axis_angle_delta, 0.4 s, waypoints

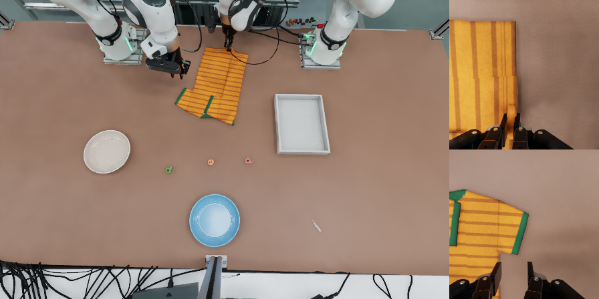R 233 -184 136, 0 -1 -100, -16 -99 1, 37. L -24 43 26, -1 1 -100, -98 21 1, 12. Camera 838 24 930, -32 0 -95, -2 100 1

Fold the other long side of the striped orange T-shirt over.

right position: -4.9 5.8 -5.0; rotation: 0.22 0.09 -0.97 2.3; gripper: 3.1
left position: 0.0 -0.5 -0.1; rotation: -0.63 -0.78 -0.04 0.8; gripper: 0.0
